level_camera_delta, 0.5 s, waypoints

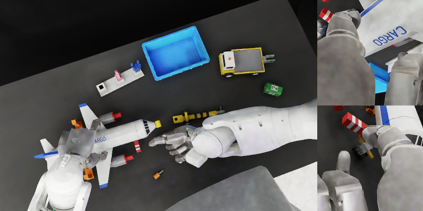R -19 937 71, -95 14 -29, -13 -99 -4, 29, tips -42 -80 195, -39 -117 195, -19 -80 96, 0 -82 92, 20 -88 81. L -176 878 74, 12 99 4, -30 0 96, 70, tips -52 62 200, -51 143 200, -17 78 100, 1 80 93, 21 83 84. Camera 998, 0 98 20, 100 0 0

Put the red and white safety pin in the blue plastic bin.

R484503496500500500501 L499515501500500499503t500501500i500500500
